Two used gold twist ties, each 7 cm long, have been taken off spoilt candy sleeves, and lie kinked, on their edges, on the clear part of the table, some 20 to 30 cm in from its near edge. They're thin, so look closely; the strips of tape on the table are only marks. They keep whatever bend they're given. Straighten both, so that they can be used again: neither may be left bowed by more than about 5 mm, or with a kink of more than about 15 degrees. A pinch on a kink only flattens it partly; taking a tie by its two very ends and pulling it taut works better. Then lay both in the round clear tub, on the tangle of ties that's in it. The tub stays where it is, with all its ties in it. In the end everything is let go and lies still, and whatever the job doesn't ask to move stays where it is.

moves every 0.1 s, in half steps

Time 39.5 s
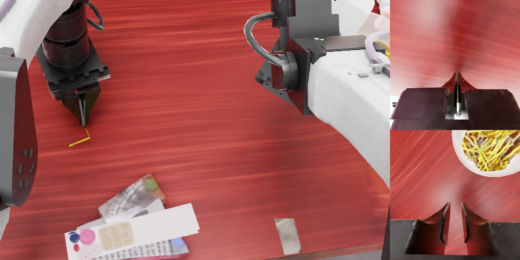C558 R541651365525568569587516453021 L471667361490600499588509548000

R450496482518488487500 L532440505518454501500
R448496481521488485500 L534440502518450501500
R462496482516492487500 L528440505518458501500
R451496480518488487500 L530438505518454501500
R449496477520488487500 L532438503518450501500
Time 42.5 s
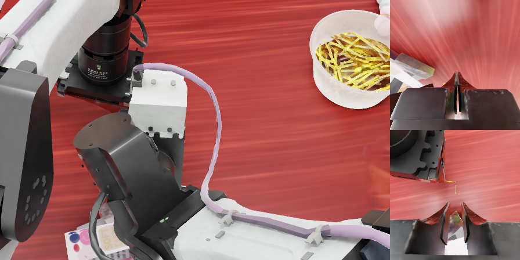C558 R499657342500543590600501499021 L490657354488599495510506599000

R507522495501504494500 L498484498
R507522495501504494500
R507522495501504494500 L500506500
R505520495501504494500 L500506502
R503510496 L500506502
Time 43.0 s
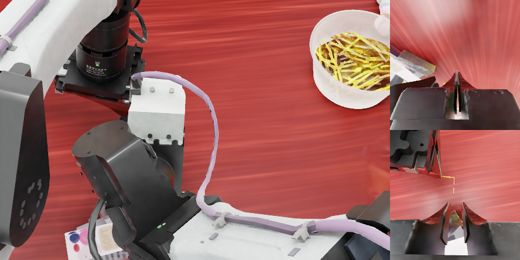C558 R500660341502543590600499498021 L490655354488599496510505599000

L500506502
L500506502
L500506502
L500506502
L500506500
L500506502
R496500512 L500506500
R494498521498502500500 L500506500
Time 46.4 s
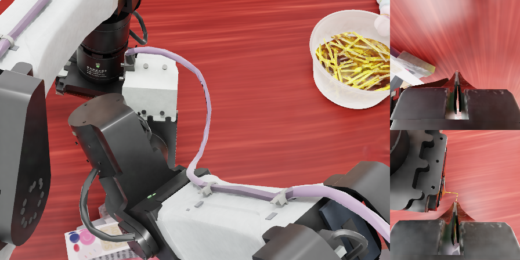C558 R498659349504543590600498497000 L490656354488599495510506599000

R502498500
R500498500
R502498500
R502498500502498500500 L500498502500508500500
R502498500502492500500 L501498504500518500500
R502500498502484500500 L501498506500532500500
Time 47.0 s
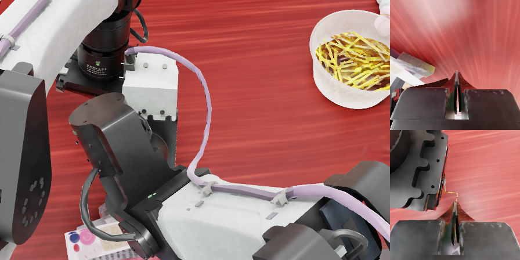C558 R498659349503543590600498497000 L490656355488599496513505599000

R501500494500476502500 L501500504500542500500
R500502490500470502500 L500500502498548502500
R498498488500468502500 L501496504498552502500
R496492485500466502500 L501492506500554500500
R492492485500464502500 L502490502500554500500
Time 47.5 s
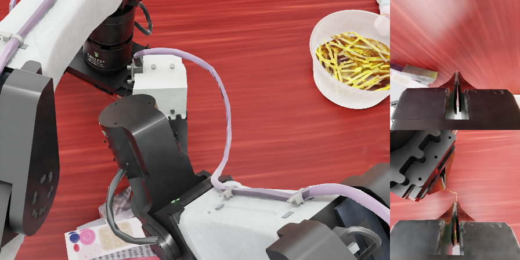C558 R500660350491542590599499510000 L489657357487599500542505591000

R493492483498462502500 L502492498498554500500
R493494483500462500500 L504492503498556500500
R491494480498462500500 L506494501498556500500
R491496478500462500500 L506494499498556500500
R491494478500460500500 L509494497498556500500
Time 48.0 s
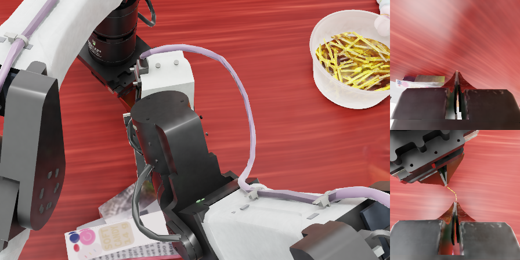C558 R500660350476543587596499527000 L489657358488599505569505572000

R491494478500460502500 L511494498498558500500
R491494478500464502500 L511494496498552500500
R489494478500468502500 L509494495498544500500
R488494474500474502500 L507494497498530500500
R492494472500480502500 L504494499498518500500
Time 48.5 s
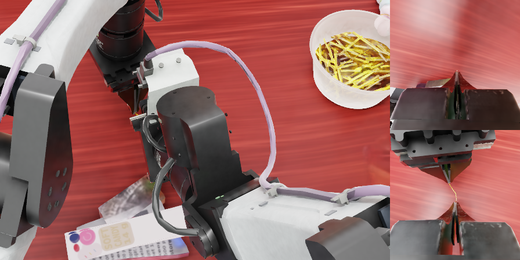C558 R500660350464543583591499540000 L489657360489599508585505552000

R494494473500486502500 L505494497498510500500
R498494475500490502500 L505494497498506500500
R499494480500492502500 L503494496
R499496480500492502500 L501494496
R499496480500492502500 L501494496
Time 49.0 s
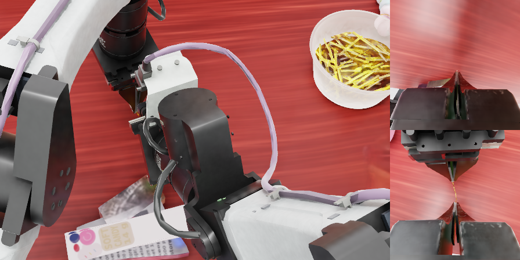C558 R500660349462543582591499543000 L489657360490599508587505549000

R499496480500492500500 L501494496
R501496484498494500500 L500494498
R500498490
R499500494
L497498504
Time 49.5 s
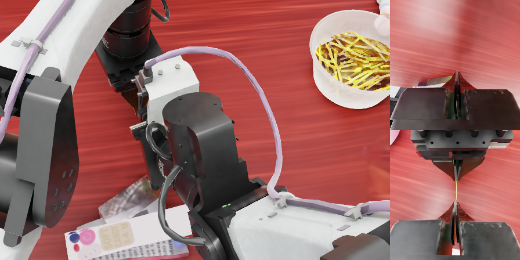C558 R500659347459543581589500545000 L490656359490599506588506548000

L497498506
L497498506
L497500506
L497500506
L497500506
L497500506502498500536
L497500504500498500536
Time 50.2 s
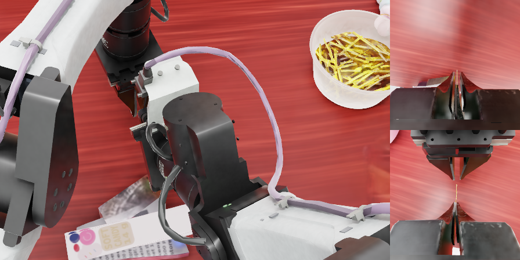C558 R500660347459544580589500545000 L490656359490599507587505548022

L497498504500500500525
R497494506
R507490493 L500490500
R515486480 L495482505
R529484485 L481466505500502500500
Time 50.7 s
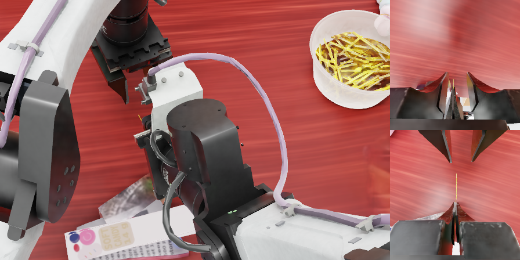C558 R502660344460545580589500545000 L490653364492599513587501549035

R537480498504504503500 L465458492500500500500
R542482513500514502500 L448448483504500499495
R544488515493520503500 L441424486515502494495
R538492514491522503500 L450410494524502492500
R552484529491530505500 L462400510532504489500
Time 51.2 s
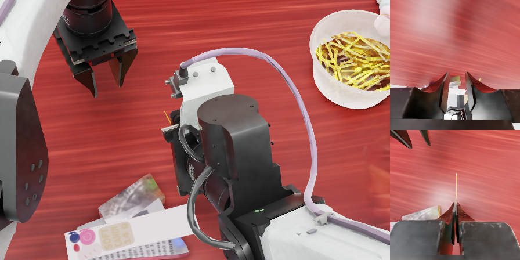C558 R510658344465547581592501539000 L479646362491599514586500551031

R564470543491538505500 L471408517533506487500
R564460551495540505500 L480432511526506488500
R568456554495542505500 L487448506520506489495
R573464551493542505500 L493452503518506491495
R573468549491540505500 L499452504516506490500
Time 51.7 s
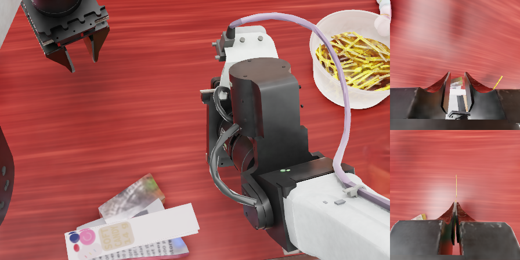C558 R522653352481551584598505519000 L472639365493597525586493550027

R577470549491542505500 L504456501514506490500
R579474548489542504500 L508462499511504492500
R574482545488540502500 L511466498510504491500
R578492545486542502500 L513468496510504491500
R580500546484544501500 L513468496510504491500
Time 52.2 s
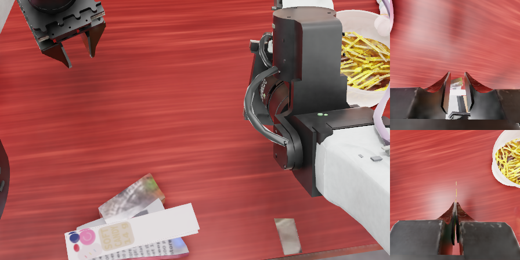C558 R534646359496553585600508499000 L472638365494596527586492550027

R576502541484542501500 L511468496508504491500
R580500544484544501500 L511468498507504493500
R584500544484544501500 L506478499507502495500
R578504541484542501500 L504490501
R583510540484544501500
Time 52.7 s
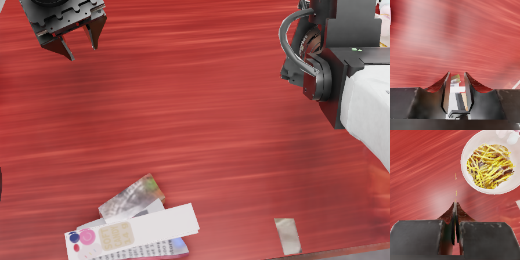C558 R548642368514559579597509476000 L473634364498595531587486548027

R583514538484544501500 L500506502
R577516535484542501500 L500508500
R581518536484544501500 L498508500
R583518538482546501500 L498508500
R574520532484542499500 L498506500
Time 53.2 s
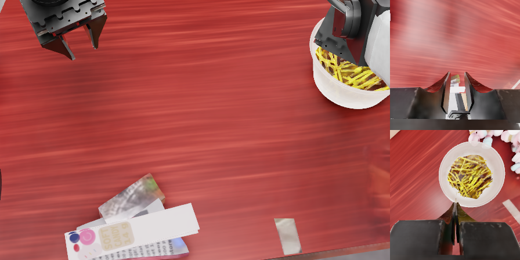C558 R562641377530566569588510453000 L473634365498595532587486547027

R571526526482544499500 L498506500
R568532519480546501500 L498504500
R565542523480540501500 L500504500
R566554517478532500500
R548574502476522498500
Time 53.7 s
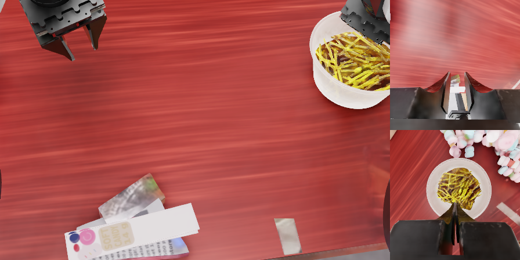C558 R572643383540571557577507437000 L473634365498595531587486548027

R531582497476514498500
R515578492478510496500
R511568498484508497500
R512556502488508496500
R512552504488508496500
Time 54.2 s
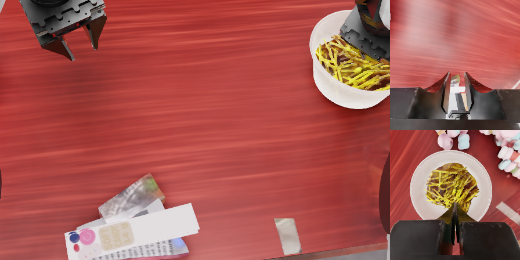C558 R573652381540577550576502435000 L473634365498595531587486548027

R512548504490508496514
R512540504492508497507
R512528504495508495511
R512524504495508495505
R512498504501508494508
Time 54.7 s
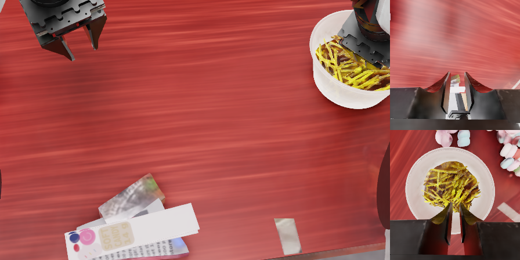C558 R573654381540578548576501435013 L473634365498595531587486548027

R512476504505508495500
R512474504507508495500
R510458504509508493500
R510446504511508494500
R510436504513506492500
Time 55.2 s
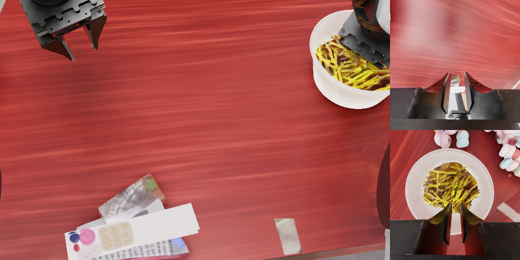C558 R573654381541577548575501434015 L473634365498595531587486548027

R509428506515506492500
R510428504515506492500
R508440503513506494500
R508446503511506494500
R508448503511506494500
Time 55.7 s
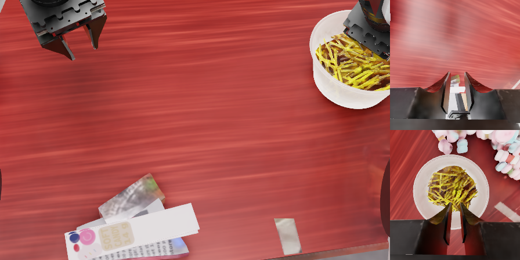C558 R574649382542575551575503434015 L473634365498595532587486548026

R506446503511506494500
R506440503513506494500
R506442503513504494500
R506448503511504496500
R506456503509504495500
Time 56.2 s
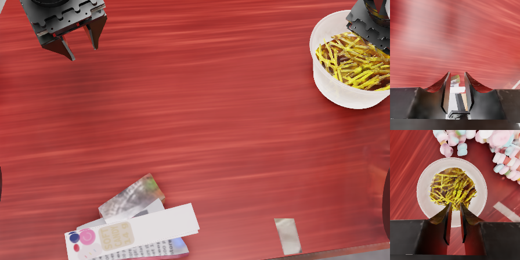C558 R574646382542574553575504434015 L473634365498595531587486548026

R506462503507504495500
R506464503507504495500
R506464503507504495500
R506466503507504495500
R504474503507504497500
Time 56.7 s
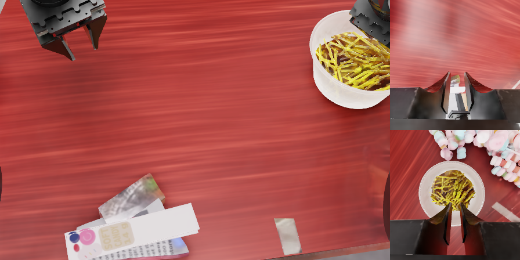C558 R575643382544572554574504433015 L473634365498595531587486548026

R502484500
hold
R500504500
R498506500
R498506500
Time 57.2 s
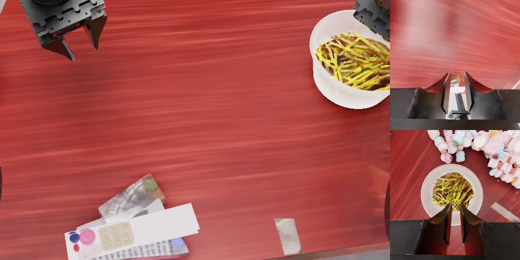C558 R575641382545570555573505432015 L473634365498595531587486548026

R498506500
R500506500
R500506500
R500506500
R500506500
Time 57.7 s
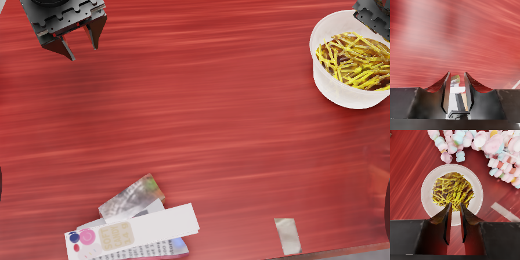C558 R575641382545570555573505432015 L473634365498595531587486548026

R500506500
R498506500
R498506500
R500506500
R500506500
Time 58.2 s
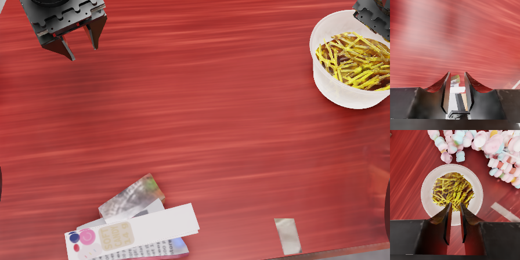C558 R575641382545570555573505432015 L473634365498595531587486548026

R500506500
R498506500
R498506500
R500504500
R500506500
R500504500
done
